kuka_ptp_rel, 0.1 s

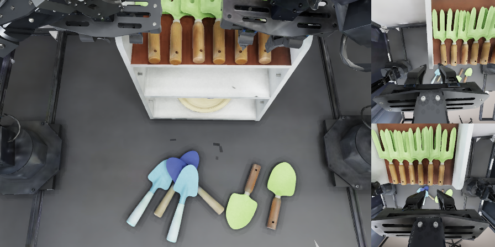R joints -8 7 -41 -14 116 78, 99 -106 404, 24 8 -97, -5 -99 -10, 34. L joints 8 8 -40 22 118 -68, 124 116 396, 34 2 -94, -4 -100 -4, 37. Camera -160 3 791, 31 2 -95, -1 -100 -2

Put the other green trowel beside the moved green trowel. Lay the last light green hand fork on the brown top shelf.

R: PTP_REL {A1 1.01, A2 -1.27, A3 1.53, A4 -0.18, A5 0.18, A6 1.15}
R: GRIP(35.4)
L: PTP_REL {A1 -1.45, A2 -0.09, A3 -0.25, A4 0.27, A5 0.86, A6 -1.45}
L: GRIP(37.8)
